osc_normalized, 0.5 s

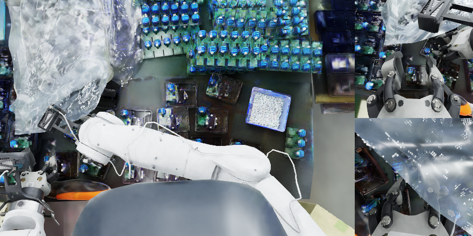R 355 242 36, 24 42 -88, 86 -51 0, 34. L 283 324 130, 85 0 -52, 0 -100 0, 46. Camera 189 -17 1010, 18 -1 -98, -7 -100 0

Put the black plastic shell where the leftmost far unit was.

[0.006, -0.004, -0.001, -0.002, -0.001, 0.013, 0.16, 0.000, 0.000, 0.000, 0.000, 0.000, 0.000, -0.54]
